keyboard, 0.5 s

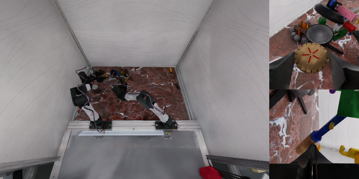R -81 889 598, 7 26 96, 5 -96 26, 0. L -302 779 629, 80 2 59, 59 1 -80, 56. Camera 964, 1 86 51, 100 -1 0

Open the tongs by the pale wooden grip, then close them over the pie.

R> a5 r2 w3 i1 L> x41
